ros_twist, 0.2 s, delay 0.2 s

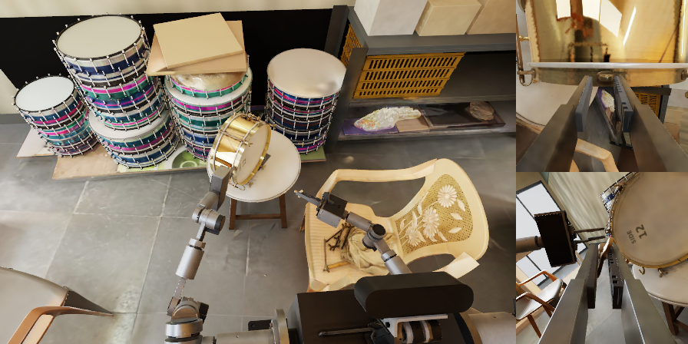R 532 23 362, 55 84 2, 72 -46 -53, 8. L 670 285 334, 84 -35 -41, 35 -24 91, 20. Camera -46 230 1328, 58 -4 -81, -7 -100 1

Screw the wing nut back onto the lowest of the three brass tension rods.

right_twist: {linear: {x: 0.000, y: 0.000, z: 0.000}, angular: {x: 0.00, y: 0.00, z: 0.00}}
right_gripper: {position: 0.000}
left_twist: {linear: {x: 0.003, y: -0.001, z: 0.000}, angular: {x: 0.00, y: 0.00, z: 0.00}}
left_gripper: {position: 0.015}
